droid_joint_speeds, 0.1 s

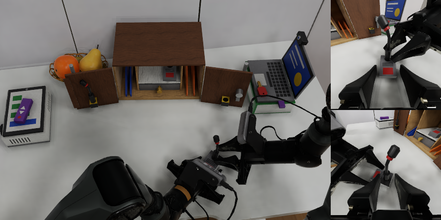R joints -13 117 -26 -80 -59 3, 269 -167 41, 33 79 -52, 92 -38 -1, 35. L joints -67 138 -54 -26 -57 6, 247 -133 19, 63 -67 -39, -72 -69 2, 58. Camera -125 36 869, 56 -8 -83, -14 -99 0

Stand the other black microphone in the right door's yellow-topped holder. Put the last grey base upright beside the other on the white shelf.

[0.01, 0.00, 0.00, 0.00, 0.00, 0.00, 0.66, -0.03, -0.01, 0.01, -0.04, 0.00, 0.01, 0.42]
